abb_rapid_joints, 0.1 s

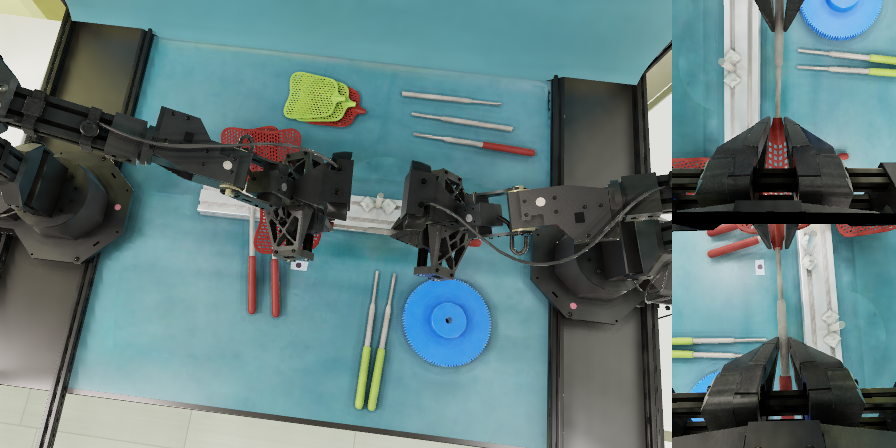R joints 7 -18 44 -11 28 16, -20 -110 161, 3 61 -79, 100 -4 1, 8. L joints -3 2 18 3 36 -6, -19 -2 167, 1 -54 -84, -100 -2 0, 9. Camera -239 -27 897, 29 2 -96, 11 -99 1
T_ROB_R: MoveAbsJ [7.0,-18.5,44.1,-10.7,27.8,15.8], vmax, fine, tool0;
T_ROB_R: g_MoveTo 8.2;
T_ROB_L: MoveAbsJ [-3.1,2.4,18.3,3.3,35.8,-6.5], vmax, fine, tool0;
T_ROB_L: g_MoveTo 8.5;

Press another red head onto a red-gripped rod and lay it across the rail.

T_ROB_R: MoveAbsJ [6.9,-16.4,42.1,-10.6,27.9,15.7], vmax, fine, tool0;
T_ROB_R: g_MoveTo 0.0;
T_ROB_L: MoveAbsJ [-3.0,4.3,15.7,3.2,36.3,-6.2], vmax, fine, tool0;
T_ROB_L: g_MoveTo 0.0;
